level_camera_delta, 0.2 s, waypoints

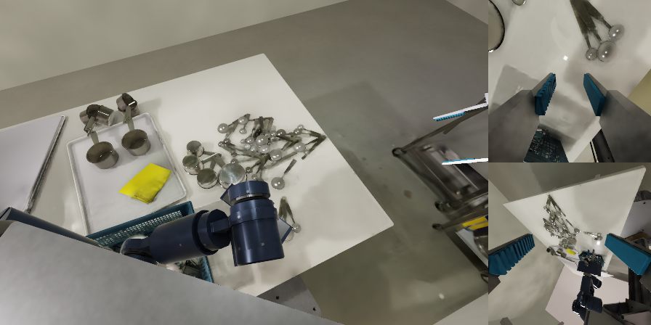R 435 413 294, -61 74 26, 8 38 -92, 92. L 35 630 173, 10 99 12, 79 0 -62, 36. Base. Head 15 60. Camera 709, 0 87 50, 100 1 0

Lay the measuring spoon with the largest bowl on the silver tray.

R500500500500500500500 L500500500500500500501 B503491500
